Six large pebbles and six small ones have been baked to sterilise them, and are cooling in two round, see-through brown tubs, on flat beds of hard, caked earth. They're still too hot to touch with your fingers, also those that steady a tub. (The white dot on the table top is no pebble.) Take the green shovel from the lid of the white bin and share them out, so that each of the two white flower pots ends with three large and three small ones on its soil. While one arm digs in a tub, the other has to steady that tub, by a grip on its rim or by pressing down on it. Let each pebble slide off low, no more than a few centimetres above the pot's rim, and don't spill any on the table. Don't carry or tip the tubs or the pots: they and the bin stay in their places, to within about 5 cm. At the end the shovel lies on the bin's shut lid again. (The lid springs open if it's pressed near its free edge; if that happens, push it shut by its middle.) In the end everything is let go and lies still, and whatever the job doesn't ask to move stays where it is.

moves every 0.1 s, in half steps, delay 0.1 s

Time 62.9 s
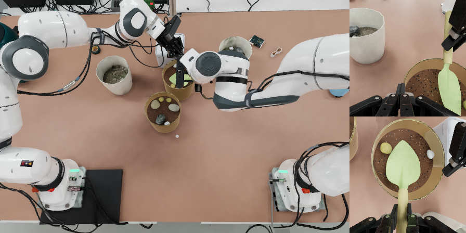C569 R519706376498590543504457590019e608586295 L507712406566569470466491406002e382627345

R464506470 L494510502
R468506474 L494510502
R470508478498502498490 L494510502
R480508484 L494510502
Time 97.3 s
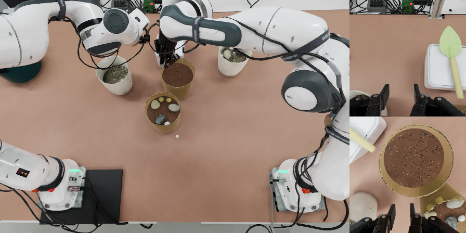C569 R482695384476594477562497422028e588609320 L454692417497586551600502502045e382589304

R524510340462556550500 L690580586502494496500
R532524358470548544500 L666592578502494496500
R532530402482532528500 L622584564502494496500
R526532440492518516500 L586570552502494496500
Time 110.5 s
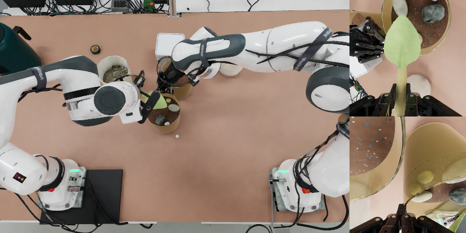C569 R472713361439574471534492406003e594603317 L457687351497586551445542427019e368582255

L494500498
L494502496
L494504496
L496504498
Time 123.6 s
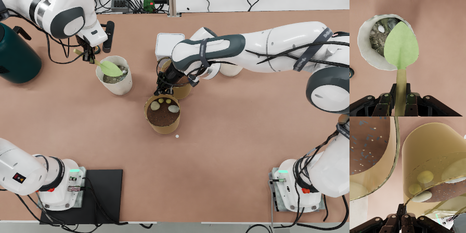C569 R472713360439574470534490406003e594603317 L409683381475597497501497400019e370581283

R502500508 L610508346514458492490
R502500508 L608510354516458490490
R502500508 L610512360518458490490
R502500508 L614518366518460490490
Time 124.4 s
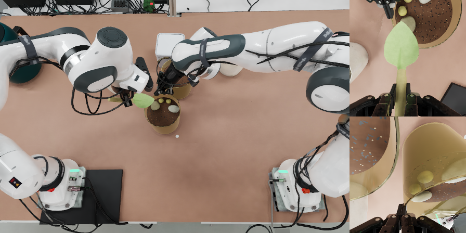C569 R472713360439574470534490406003e594603317 L447688337484599500539506408019e368580268

R502500508 L574526430512474494490
R502500508 L546518468508482496490
R502500508 L528512492504488496490
R502500508 L518510504502492496490
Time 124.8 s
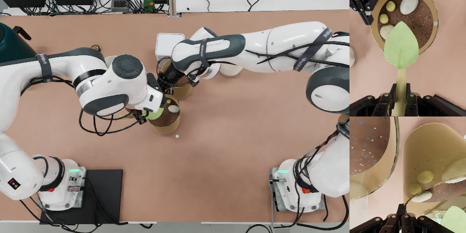C569 R472713360439574470534490406003e594603317 L457691325486599504548510413019e369581266

R502500508 L514506508502492496490
R502500508 L514504508502492496490
R502500508 L512504508504494496490
R502500508 L510504506
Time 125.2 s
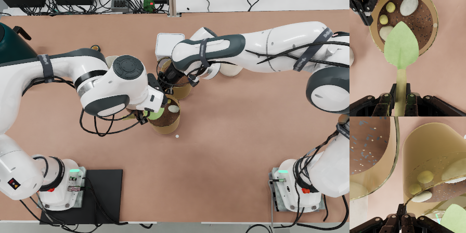C569 R472713360439574470534490406003e594603317 L458692325487599504550510414019e369581267

R502500508 L506504504
R502500508 L504502500
R502500508
R502500508
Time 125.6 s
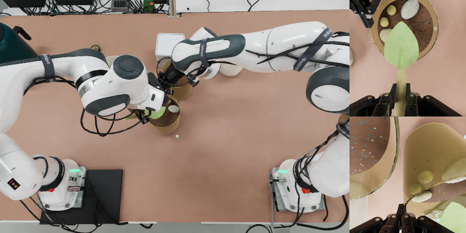C569 R472713360439574470534490406003e594603317 L459692325488599503551509415019e370581267

R502500508 L498498504
R502500508 L496498506
R502500508 L496498506
R502500508 L498498504
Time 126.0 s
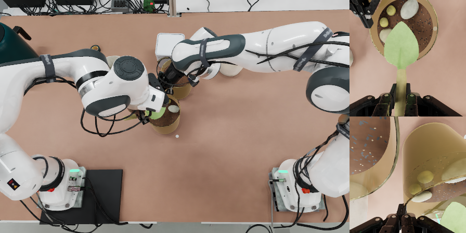C569 R472713360439574470534490406003e594603317 L459692325488599504551510414019e370580268

R502500508
R502500508
R502500508
R502500508 L498512502502502492490
R502500508 L494524502504504484490
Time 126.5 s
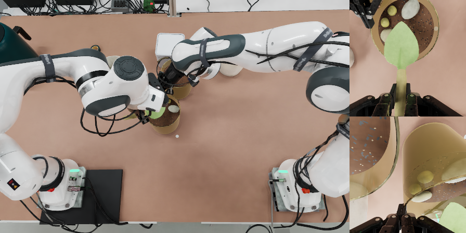C569 R472713360439574470534490406003e594603317 L459692326488599505551510414019e370580268

R502500508 L492546500504506486490
R502500508 L484562496502506490490
R502500508 L482554492498504496490
R502500508 L486544492
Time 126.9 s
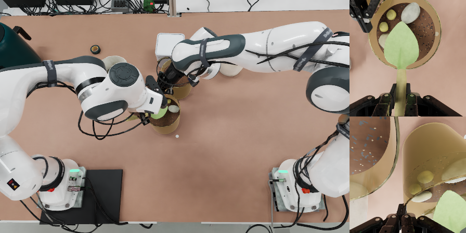C569 R472713360439574470534490406003e594603317 L460699327494600507551510414019e370580268

R502500508 L492532494494504504490
R502500508 L498528496494504506490
R502500508 L504528498496504502490
R502500508 L510528500500504496490
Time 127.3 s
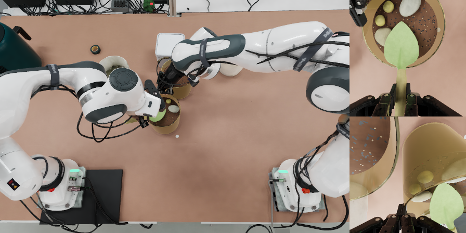C569 R472713360439574470534490406003e594603317 L458704326492600506551509414019e371580269

R502500508 L518530500504502492490
R502500508 L518532500506502490490
R502500508 L518532496508502490490
R502500508 L520532496508500488490
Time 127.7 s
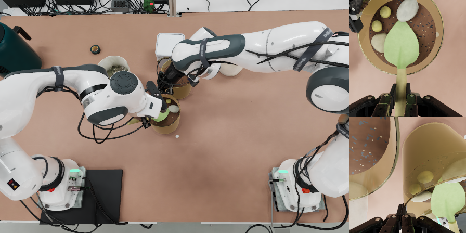C569 R472713360439574470534490406003e594603317 L461707327497600508550508414019e372581270

R502500508 L524524498506500492490
R502500508 L526518500504500496490
R502500508 L530512504
R502500508 L536508506
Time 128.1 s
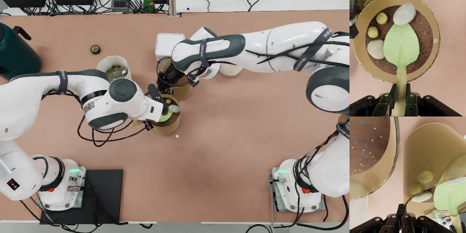C569 R472713360439574470534490406003e594603317 L464710327501599512550509414019e374581271

R502500508 L540504508
R502500508 L542504510
R502500508 L534504508
R502500508 L524502508
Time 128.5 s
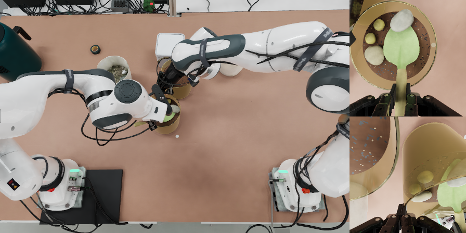C569 R472713360439574470534490406003e594603317 L468710327502599512550510414019e376581274

R502500508 L516502506
R502500508 L510502506
R502500508 L504504504498498496490
R502500508 L502506502498496488490
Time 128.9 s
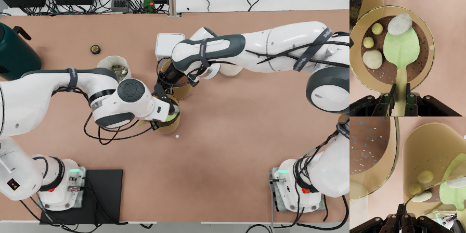C569 R472713360439574470534490406003e594603317 L469710328502599512550509414019e377581275

R502500508 L498508502494494478490
R500500508 L494510498492494470490
R498500504 L490504500492498470490
L488496502492500472490
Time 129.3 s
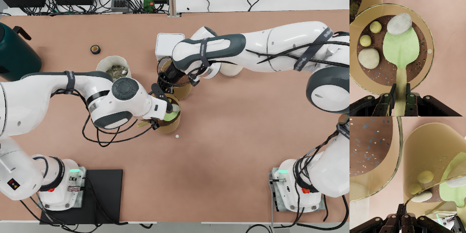C569 R473713361439574471534491406003e594603317 L470713327510599509554502416019e377581275

R496500500 L482490500498502478490
R496500500 L476488498502502482490
R496500500 L466484494510502482490
R496500500 L458482490512502478490
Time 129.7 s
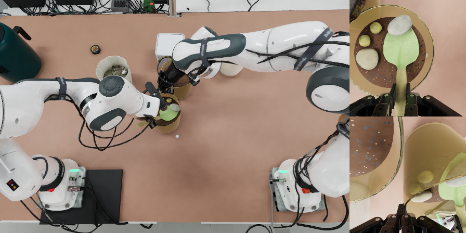C569 R473713361439574471534491406003e594603317 L470713328520598507555494417019e374581274

R496500500 L450480488518502474490
R496500500 L442478484520504470490
R496500500 L438468484520504474490
R496500500 L438456484518504478490
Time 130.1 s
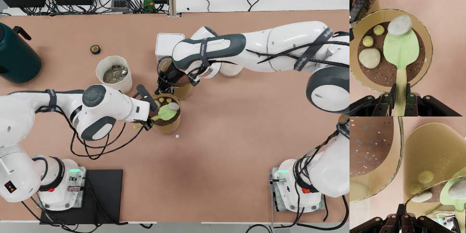C569 R473713361439574471534491406003e594603317 L468712327532594513554493416019e369580270

R496500500 L448452488512502486490
R496500500 L460450494510502488490
R496500500 L470458498506502492490
R496500500 L476472500504502494490
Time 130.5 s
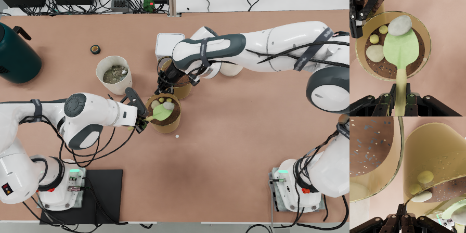C569 R473713361439574471534491406003e594603317 L463708325538591518554495416019e361581265

L478482498
L480488498
L482488498
L484488498
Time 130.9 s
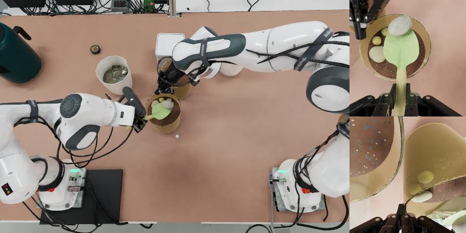C569 R473713361439574471534491406003e594603317 L462707326539590519554495416019e359581263

L484488496
L488490496
L492492496
L496496498
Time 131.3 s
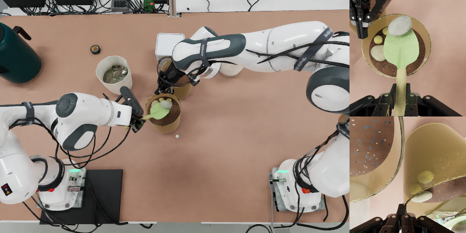C569 R473713361439574471534491406003e594603317 L460705325540590519553494415019e356581261

hold
L502502502
L504504502
L504504502
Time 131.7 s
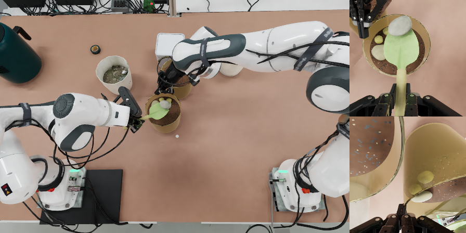C569 R473713361439574471534491406003e594603317 L459705325540589519553495415019e354582260

L504504502
L504504502
L504504502
L504504502
L504504502
R498500500500500500525 L504504502
R498500500500500500525 L504504502
R498500500500500500524 L504504502
R498496494498500500510 L504502502
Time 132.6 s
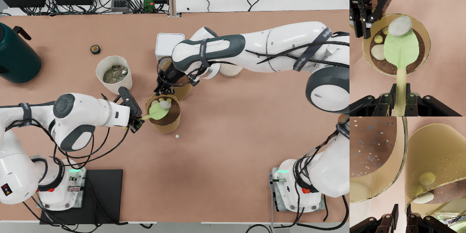C569 R473714361439574472533492406023e593603317 L459705325540590519553495415019e355582260

R498488496 L506500504
R498484496 L506498504
R500484496 L506498504
R502488496 L502498504
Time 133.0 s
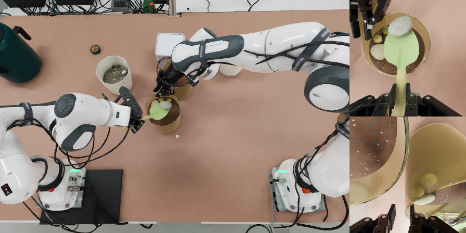C569 R472715361439574472533492406028e593604318 L460705325540590519553494415019e355582261

R504492494
R506494494
R506494496
R506494496
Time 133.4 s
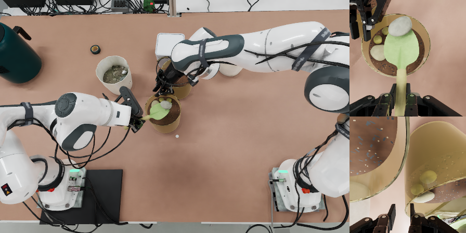C569 R472714361439574472534492406028e593603318 L460705325540590519553494415019e355582261

R506496498
R508498498
R508502498
R508484500 L492500502502496500490
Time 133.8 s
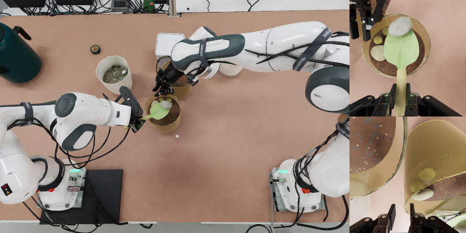C569 R472713361439574471534492406028e593603317 L460705325540590519553494415019e356582261

R506462502 L486502506502494500490
R508434498 L470504512504484498490
R512412496 L456506516506474496490
R546420458506498500500 L434508524508460494490
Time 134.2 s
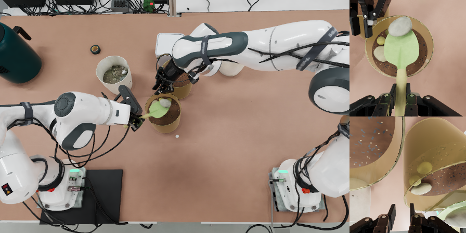C569 R472707361439573471533491406028e595601315 L459705327540589521555495417019e356582260

R580438424508498500500 L418508530510450492490
R614464380512500500500 L406502540510442492490
R632476352514500504500 L398496550512440494490e530552336
R612494336522500506500 L392490566514438498490
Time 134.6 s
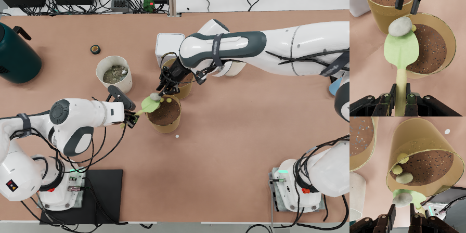C569 R480697351438573471534492406028e602592304 L451708332538588531573492432019e360583253

R588508330528500506500 L392486578512438502490
R534530362528502506500 L396486582508438502490
R488546396526500504500 L402488584506434502490
R474552446518500504500 L408494582504436502490
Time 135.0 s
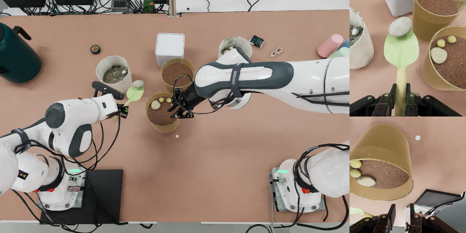C569 R490698327436574478534502406028e610584285 L438708343527586544590495456019e369588238

R470552482510500504500 L416498584504438504490
R478542508504500504500 L424502586502440504490
R482532516 L432506590502442502490
R478518516 L440506584492446502490
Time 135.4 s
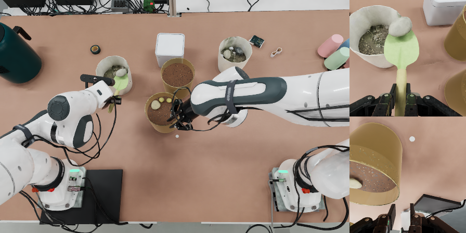C569 R490704321437575482535507407028e609584283 L426708355512585551599495484019e381592235

R476506514502502506500 L446504576484450502490e602526522
R474500514502502506500 L464490552464464500490e572516524
R474500514502502506500 L478474532452476498490
R478502510 L488460520444486498490
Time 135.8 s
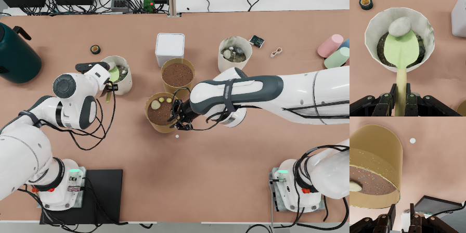C569 R489705321436575482535508406028e608584285 L419710365503591542600494506019e393593241

R484504506 L490450514442492496490
R490506502 L490452516440496496490
R496504498 L490460520436498494490
L494464528432500492490
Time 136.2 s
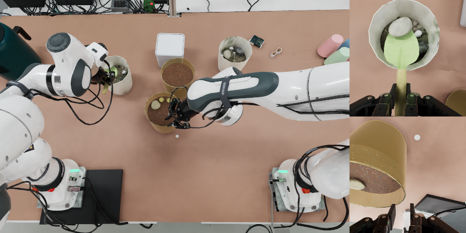C569 R487706323435574483534508406028e606585287 L418703368504599515599494512019e396590250

R502496496 L498466538428500490490
R502494498 L502472538436498490490
R504494498 L512476536446494490490
R504496500 L518486520464494492490
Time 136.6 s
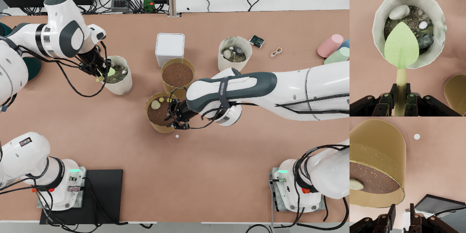C569 R486706322435574483534508406028e606585288 L415697373506599485599496511019e389584273

R506496500 L518492504476494496490
R506496500 L514496490486496502490
R506496500 L506498480492496510490
R504496500 L500496480496496514490
